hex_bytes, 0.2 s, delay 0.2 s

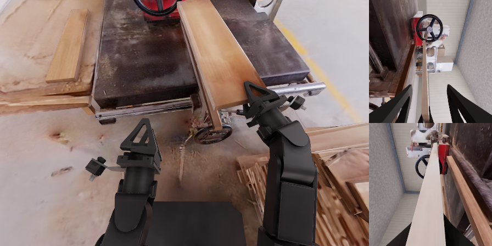R 167 333 302, -38 -4 92, 1 100 5, 21. L -83 324 173, 4 -6 100, 0 -100 -6, 49. Base. Camera 481, 0 87 50, 100 0 0

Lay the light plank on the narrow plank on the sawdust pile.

6907E78358017C57A1FFF800800800800800800819800800800
